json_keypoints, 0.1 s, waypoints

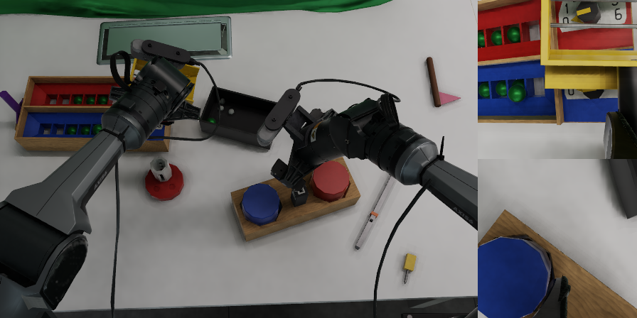R 304 -61 126, 24 32 -92, 80 -59 0, 83. L 395 177 143, 35 26 -90, -15 -93 -33, 17. Camera -13 15 858, 39 2 -92, -4 -100 -4
{"right": {"points": [275.3, -99.5, 235.5, 263.1, -30.7, 125.3, 345.6, -91.7, 125.8]}, "left": {"points": [353.4, 145.4, 250.8, 392.1, 159.5, 136.5, 397.7, 193.9, 148.6]}}

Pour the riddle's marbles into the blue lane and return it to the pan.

{"right": {"points": [305.1, -146.0, 221.2, 322.9, -72.3, 114.8, 381.3, -157.9, 115.7]}, "left": {"points": [345.6, 87.6, 250.4, 375.3, 79.6, 133.8, 381.7, 100.8, 136.1]}}
